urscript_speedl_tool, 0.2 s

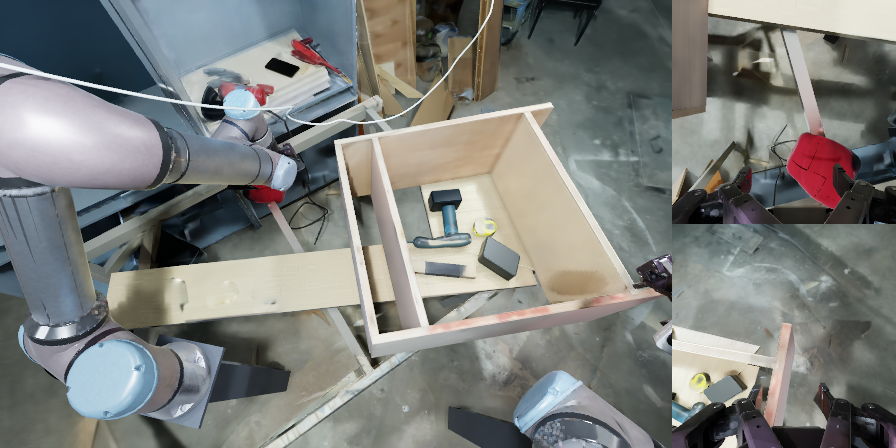R 517 620 124, 22 96 15, 32 7 -94, 64. L -254 835 597, 2 99 11, -97 4 -25, 88. Camera 966, -7 90 43, 100 8 0

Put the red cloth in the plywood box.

speedl(in_tool([0.000, 0.000, 0.000, 0.00, 0.00, 0.00]), a=5) # right
rq_move(71) # right
speedl(in_tool([-0.082, 0.105, 0.131, -0.09, 0.12, -0.28]), a=5) # left
rq_move(1) # left
